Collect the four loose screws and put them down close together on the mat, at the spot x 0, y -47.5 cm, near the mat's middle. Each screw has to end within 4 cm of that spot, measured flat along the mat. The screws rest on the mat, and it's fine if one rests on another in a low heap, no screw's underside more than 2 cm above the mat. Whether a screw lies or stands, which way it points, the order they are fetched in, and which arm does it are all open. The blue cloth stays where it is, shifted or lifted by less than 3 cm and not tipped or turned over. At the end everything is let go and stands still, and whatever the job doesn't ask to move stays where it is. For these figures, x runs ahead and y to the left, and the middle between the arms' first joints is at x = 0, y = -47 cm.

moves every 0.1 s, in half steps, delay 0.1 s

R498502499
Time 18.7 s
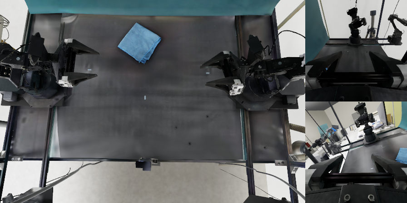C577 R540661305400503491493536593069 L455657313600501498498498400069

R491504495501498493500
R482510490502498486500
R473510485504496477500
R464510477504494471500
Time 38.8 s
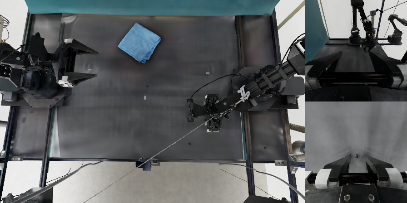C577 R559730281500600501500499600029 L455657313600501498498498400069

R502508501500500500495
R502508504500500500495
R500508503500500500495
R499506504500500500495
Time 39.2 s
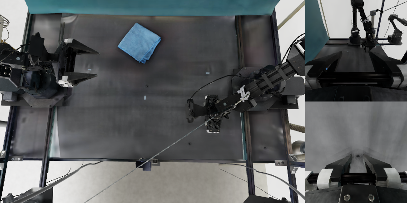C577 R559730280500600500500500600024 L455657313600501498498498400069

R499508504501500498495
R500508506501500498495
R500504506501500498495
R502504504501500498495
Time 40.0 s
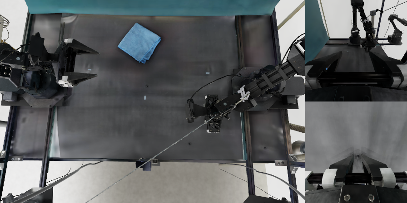C577 R559730281500600500499500600013 L455657313600501498498498400069

R505506504501500498495
R503506503501500498495
R502506501501500498495
R503506503501500498495
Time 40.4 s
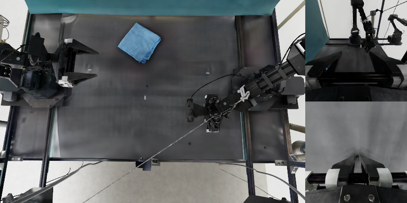C577 R559730281500600500500500600007 L455657313600501497498498400069

R503506503501500498495
R505506504500500497495
R504500501500500497508
R503494503
R505468504
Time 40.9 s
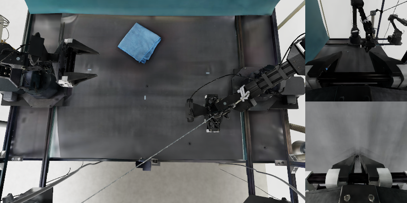C577 R559730281500600500500500600007 L455657313600501497498498400069

R500444503
R493450499
R490470496
R490484496
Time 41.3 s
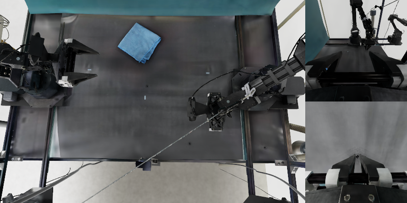C577 R561724282503600501500499600007 L455657313600501497498498400069

R488488495
R488488495
R487488497
R490492496
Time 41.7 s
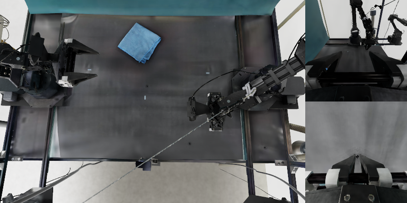C577 R560723281502600501500499600007 L455657313600501498498498400069

R496496499
hold
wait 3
R479482509
R463464515
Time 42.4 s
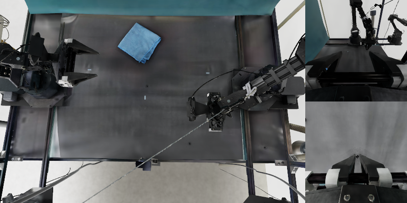C577 R558721282501600500499500600007 L455657313600501498498498400069

R445468527
R437482530
R430496535
R427502535
